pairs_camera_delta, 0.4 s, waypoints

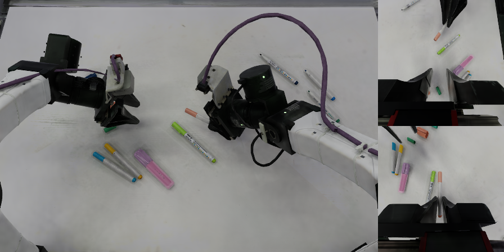R 58 -10 792, -64 -6 76, 53 -75 39, 11. L -123 -36 780, 87 16 47, 5 91 -42, 42. Camera 802, -1 -41 -91

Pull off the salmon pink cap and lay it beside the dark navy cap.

R: position x=-6 y=-17 z=-10 rotation rx=+3.5 ry=-13.0 rz=-20.8 grip=-11 | L: position x=+68 y=+2 z=-3 rotation rx=-0.2 ry=+1.0 rz=+1.3 grip=+1
